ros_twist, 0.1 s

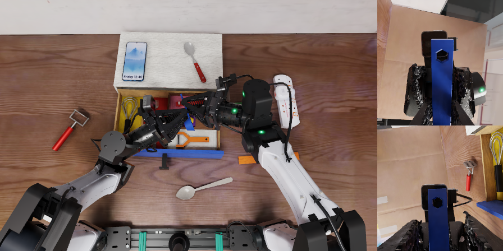R 345 -28 244, 32 91 -25, -12 -22 -97, 37. L 318 -15 247, 46 -87 14, 12 22 97, 15. Camera 75 -21 866, 32 -1 -95, -1 -100 1

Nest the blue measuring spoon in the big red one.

right_twist: {linear: {x: 0.000, y: 0.000, z: 0.000}, angular: {x: 0.00, y: 0.00, z: 0.00}}
right_gripper: {position: 0.000}
left_twist: {linear: {x: 0.000, y: 0.001, z: 0.004}, angular: {x: 0.00, y: 0.00, z: 0.00}}
left_gripper: {position: 0.000}
